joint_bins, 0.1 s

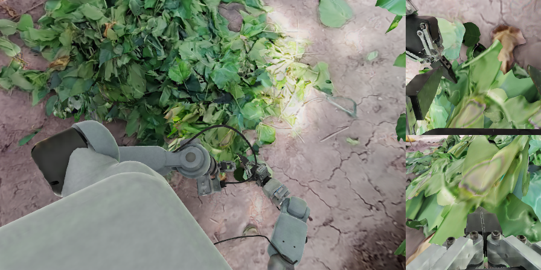R joints -41 79 -12 34 16 40 -68, 350 82 197, -7 98 -21, 100 7 0, 0. L joints 83 -68 0 -124 82 9 76, 246 65 274, 27 -20 -94, -83 44 -33, 88. Camera 123 20 1287, 15 19 -97, 79 -61 0

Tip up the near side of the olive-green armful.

129 126 122 131 134 127 131 0 123 125 131 130 130 129 138 228
